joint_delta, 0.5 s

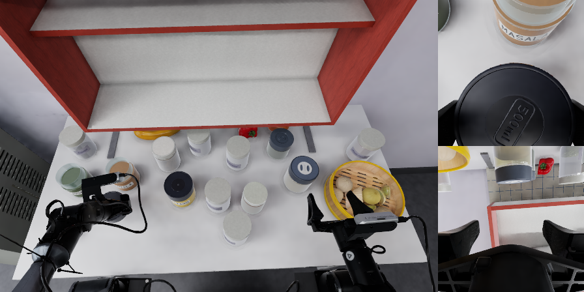R joints 2 1 0 1 14 7, 193 -285 186, 98 7 -18, -6 100 6, 100. L joints 7 63 -25 -2 32 -4, 222 318 91, 40 6 -92, 18 -98 2, 86. Camera -5 1 803, 51 -1 -86, -3 -100 -1

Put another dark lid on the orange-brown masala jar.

L501557343463462583460
